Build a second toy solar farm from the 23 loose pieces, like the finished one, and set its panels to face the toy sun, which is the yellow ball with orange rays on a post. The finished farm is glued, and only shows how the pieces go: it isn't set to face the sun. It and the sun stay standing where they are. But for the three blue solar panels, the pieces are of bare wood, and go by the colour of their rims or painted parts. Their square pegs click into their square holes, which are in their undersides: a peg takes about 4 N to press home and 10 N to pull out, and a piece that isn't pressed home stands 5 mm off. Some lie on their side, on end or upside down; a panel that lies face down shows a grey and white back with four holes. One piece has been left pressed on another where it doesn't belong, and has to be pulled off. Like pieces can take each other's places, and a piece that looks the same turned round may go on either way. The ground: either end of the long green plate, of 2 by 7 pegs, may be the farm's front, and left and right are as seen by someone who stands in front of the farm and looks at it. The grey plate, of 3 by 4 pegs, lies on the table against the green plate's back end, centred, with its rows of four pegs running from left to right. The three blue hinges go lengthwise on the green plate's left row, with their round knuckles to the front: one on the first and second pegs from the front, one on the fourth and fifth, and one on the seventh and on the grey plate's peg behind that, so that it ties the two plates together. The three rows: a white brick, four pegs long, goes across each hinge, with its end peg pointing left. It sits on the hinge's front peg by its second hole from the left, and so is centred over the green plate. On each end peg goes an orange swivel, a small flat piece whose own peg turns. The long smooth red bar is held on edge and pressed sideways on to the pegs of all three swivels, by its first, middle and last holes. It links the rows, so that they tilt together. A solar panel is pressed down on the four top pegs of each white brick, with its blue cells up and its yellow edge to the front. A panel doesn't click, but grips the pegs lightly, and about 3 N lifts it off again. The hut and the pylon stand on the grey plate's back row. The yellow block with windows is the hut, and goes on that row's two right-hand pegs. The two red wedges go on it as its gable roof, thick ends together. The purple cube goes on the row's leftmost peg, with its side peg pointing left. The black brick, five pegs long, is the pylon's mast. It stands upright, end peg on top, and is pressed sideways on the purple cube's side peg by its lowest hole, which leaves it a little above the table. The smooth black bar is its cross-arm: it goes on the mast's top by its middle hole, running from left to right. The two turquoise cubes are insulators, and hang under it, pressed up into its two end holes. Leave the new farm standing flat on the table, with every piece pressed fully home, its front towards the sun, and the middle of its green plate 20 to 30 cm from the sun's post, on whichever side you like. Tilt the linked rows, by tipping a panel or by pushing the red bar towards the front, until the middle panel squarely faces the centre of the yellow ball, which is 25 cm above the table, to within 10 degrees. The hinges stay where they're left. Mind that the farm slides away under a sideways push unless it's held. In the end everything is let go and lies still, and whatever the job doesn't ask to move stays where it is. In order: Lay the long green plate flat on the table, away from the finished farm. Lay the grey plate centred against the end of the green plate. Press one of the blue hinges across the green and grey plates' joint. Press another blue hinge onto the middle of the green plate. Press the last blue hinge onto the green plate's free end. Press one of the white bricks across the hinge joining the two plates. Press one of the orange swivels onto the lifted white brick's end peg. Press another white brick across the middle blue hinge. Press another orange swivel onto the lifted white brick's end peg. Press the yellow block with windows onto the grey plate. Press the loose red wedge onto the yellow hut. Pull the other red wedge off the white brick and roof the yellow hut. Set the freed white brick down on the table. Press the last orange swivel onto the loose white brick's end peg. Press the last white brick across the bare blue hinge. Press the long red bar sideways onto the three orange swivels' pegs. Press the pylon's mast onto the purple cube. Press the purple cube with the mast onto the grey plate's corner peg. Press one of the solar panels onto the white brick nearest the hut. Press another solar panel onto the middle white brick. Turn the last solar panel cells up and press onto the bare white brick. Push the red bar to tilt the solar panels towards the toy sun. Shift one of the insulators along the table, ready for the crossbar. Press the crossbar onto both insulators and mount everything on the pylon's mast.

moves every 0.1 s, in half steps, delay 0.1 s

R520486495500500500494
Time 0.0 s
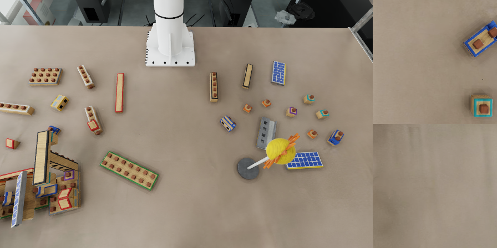C564 R293616323494600500400494500088 L688624352500600504401500484088

R538472491500500500494
R583452478500500500494
R622436468
R666432458
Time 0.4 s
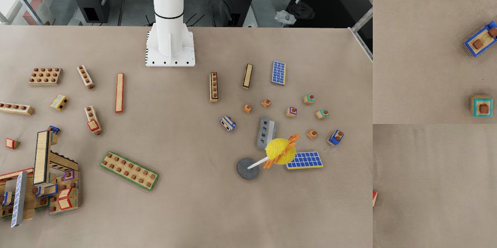C564 R297614322494600500400494501083 L688624352500600504401500484088

R696434451500496500500
R718448447500486500500
R733460444500478500500
R739478444501464497500
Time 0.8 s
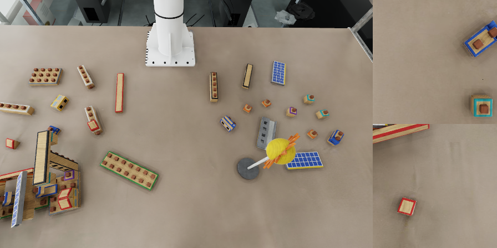C564 R319606317494600500400494499082 L688624352500600504401500484088

R743490442501456497500
R744506441501446497500
R745516443501440497500
R743532442501436497500
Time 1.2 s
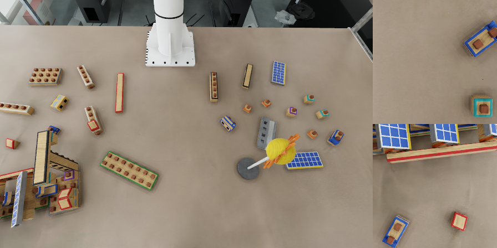C564 R347604309495600500402495482082 L688624352500600504401500484088

R742540445503432496500
R741552443503428496500
R739560444503426496500
R737572445503426496500
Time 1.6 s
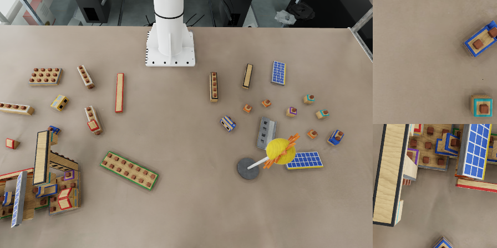C564 R376609302496600499410497456082 L688624352500600504401500484088

R734580446503424496500
R729592446503426496500
R726600448501426497500
R719614449501430497500
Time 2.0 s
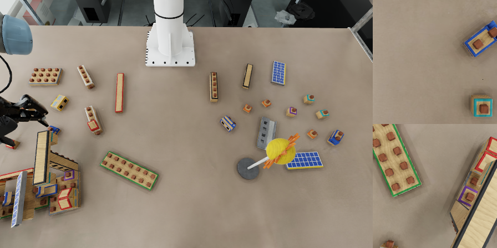C564 R403618295498600500428498430082 L688624352500600504401500484088

R714624451501434497500
R702638455501446497500
R690652458501456497500
R663658465501470497500
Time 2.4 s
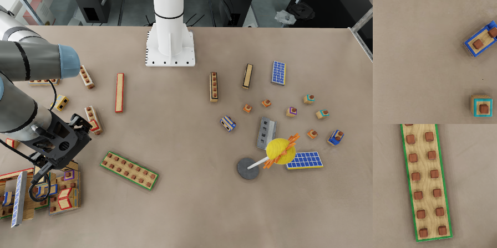C564 R428633289499600500449499414082 L688624352500600504401500484088

R639660471501480497500
R603648480500490500500
R575636486
R548610493
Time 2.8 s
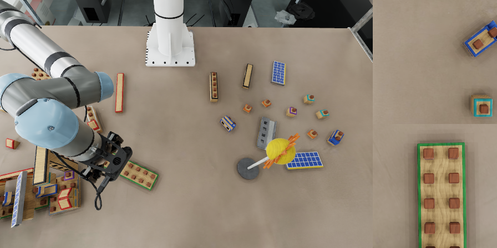C564 R445652285500600500458500409082 L688624352500600504401500484088

R530588497
R517558499
R511534499
R507518501
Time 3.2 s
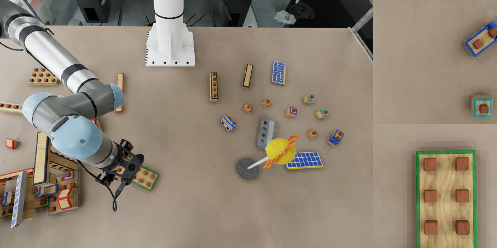C564 R449663284499600500458500409082 L688624352500600504401500484088

R504508500
R504504500
R504502500
R504500500
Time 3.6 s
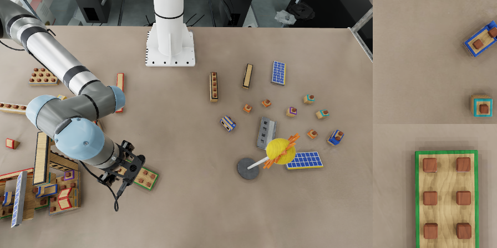C564 R450665284499600500458500409082 L688624352500600504401500484088

hold
hold
hold
hold
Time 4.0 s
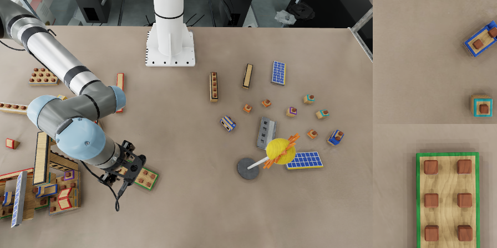C564 R450665284499600500459500409082 L688624352500600504401500484088

hold
R501518502
R503536501499498498500
R504554500
R504566500
R504566500
R503564501
